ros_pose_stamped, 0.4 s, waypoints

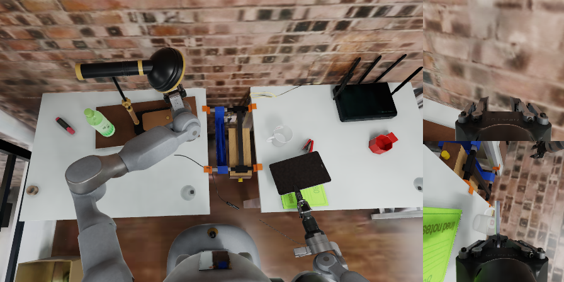R 294 -328 130, 96 17 -22, 18 23 96, 6. L 758 159 165, 86 26 -44, 32 -95 6, 41. Camera 168 5 1148, 31 -1 -95, -4 -100 0
right_pose: {position: {x: 0.2944, y: -0.3279, z: 0.1299}, orientation: {x: 0.441, y: 0.645, z: 0.437, w: 0.445}}
right_gripper: {position: 0.0060}
left_pose: {position: {x: 0.7575, y: 0.1587, z: 0.1653}, orientation: {x: -0.833, y: -0.152, z: -0.528, w: 0.062}}
left_gripper: {position: 0.0410}

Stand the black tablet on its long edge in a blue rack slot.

right_pose: {position: {x: 0.3899, y: -0.2627, z: 0.1705}, orientation: {x: 0.335, y: 0.803, z: 0.348, w: 0.349}}
right_gripper: {position: 0.0000}
left_pose: {position: {x: 0.7575, y: 0.1585, z: 0.1656}, orientation: {x: -0.833, y: -0.153, z: -0.528, w: 0.062}}
left_gripper: {position: 0.0418}
